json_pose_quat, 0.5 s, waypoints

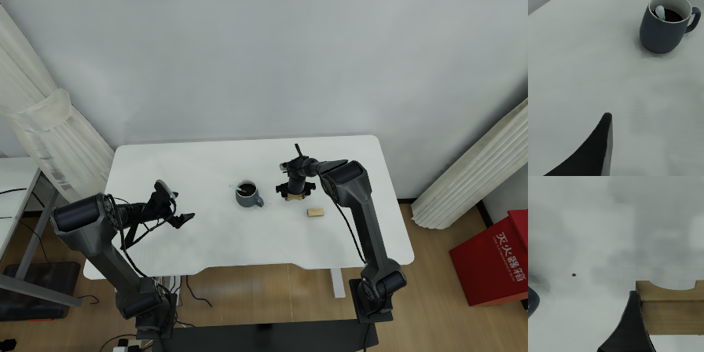R 385 -140 58, 4 -1 -100, 2 -100 1, 60. L 318 258 166, 45 -60 -66, -80 -60 1, 99. Camera -144 -4 1079, 52 -2 -85, -6 -100 -1
{"right": {"position": [0.385, -0.140, 0.058], "rotation": [0.004, 1.000, 0.011, 0.020], "gripper": 0.060}, "left": {"position": [0.318, 0.258, 0.166], "rotation": [0.189, 0.817, -0.402, 0.368], "gripper": 0.099}}

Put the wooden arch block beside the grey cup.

{"right": {"position": [0.402, -0.125, 0.040], "rotation": [0.006, 1.000, -0.002, 0.012], "gripper": 0.049}, "left": {"rotation": [0.190, 0.817, -0.402, 0.368], "gripper": 0.100}}
